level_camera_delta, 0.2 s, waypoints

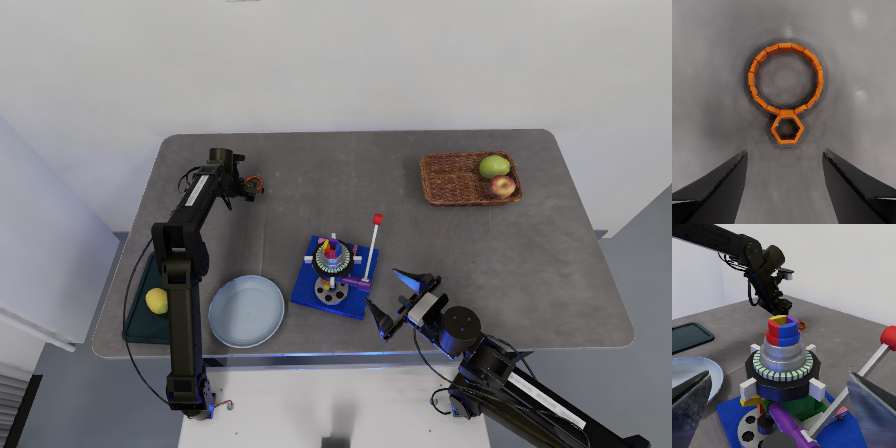R 78 746 315, -70 12 70, 71 1 71, 83. L -310 938 712, 9 87 48, 98 -1 -17, 46. Camera 986, -2 85 53, 100 3 0

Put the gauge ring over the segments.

R500500500500500500501 L503516510501500500499
